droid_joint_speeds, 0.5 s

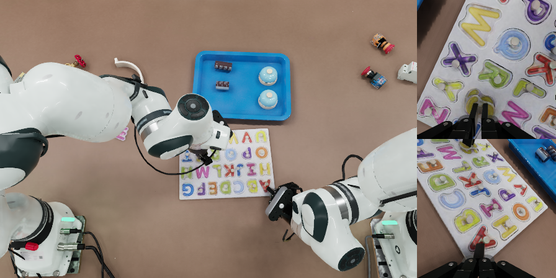R joints 74 14 12 -156 -113 139 133, 107 -140 22, 59 35 -73, 77 -53 37, 0. L joints -71 20 6 -138 -1 158 -6, 220 84 30, 0 1 -100, -85 -53 0, 9. Camera -110 23 1043, 35 3 -93, 1 -100 -3

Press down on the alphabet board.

[0.00, 0.00, 0.00, 0.00, 0.00, 0.00, 0.00, 1.00, 0.02, 0.05, -0.02, 0.03, -0.02, 0.01, 0.04, 1.00]
